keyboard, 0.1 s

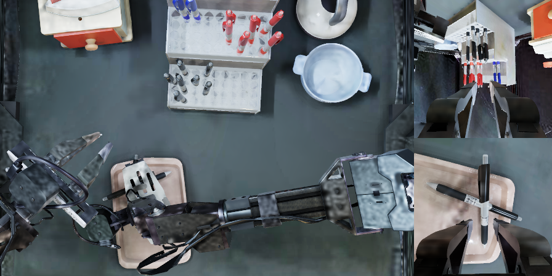R -118 810 -79, -28 94 18, -29 -26 92, 26. L -161 634 6, 64 39 67, -72 -2 70, 15. Camera 852, 1 100 2, 100 -1 0

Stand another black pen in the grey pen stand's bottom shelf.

R> a1 f3 w1 L> x1
